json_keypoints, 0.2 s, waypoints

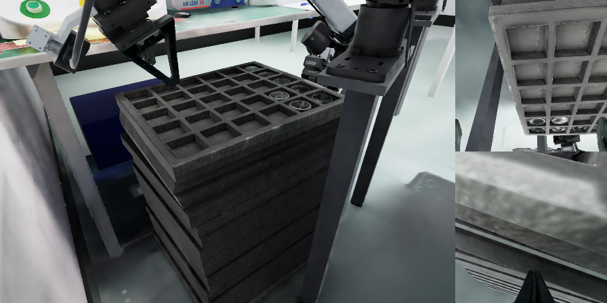R 165 3 -190, 0 84 -55, 100 1 2, 0. L 230 433 15, -16 -35 -92, 91 -41 0, 98. Camera -77 675 127, 51 -65 -56, -80 -60 -3
{"right": {"points": [164.3, -97.3, -124.2, 154.7, 3.1, -190.0, 174.7, 3.3, -189.6]}, "left": {"points": [248.4, 475.1, 125.8, 283.4, 409.5, 14.8, 175.9, 457.1, 15.0]}}

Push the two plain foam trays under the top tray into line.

{"right": {"points": [167.9, -96.5, -121.5, 159.7, 5.1, -185.5, 179.7, 5.3, -184.7]}, "left": {"points": [248.3, 475.0, 125.9, 283.5, 409.2, 14.9, 175.6, 457.1, 15.1]}}
